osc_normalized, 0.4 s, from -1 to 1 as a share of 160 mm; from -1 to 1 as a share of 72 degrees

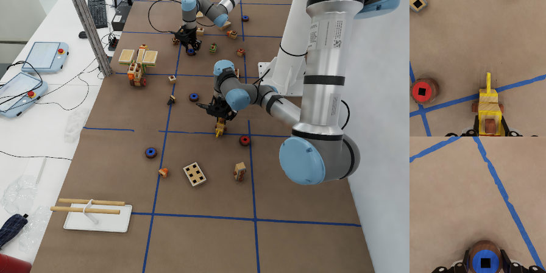R 524 -199 12, 0 1 -100, 89 -45 0, 52. L 338 370 65, -1 1 -100, 95 -31 -1, 31. Camera 385 1124 1007, 2 -57 -82, -100 -4 0

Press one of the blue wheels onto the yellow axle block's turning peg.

[0.002, 0.000, 0.017, 0.000, 0.000, 0.000, 0.73, 0.000, 0.000, 0.019, 0.000, 0.000, 0.000, 1.00]
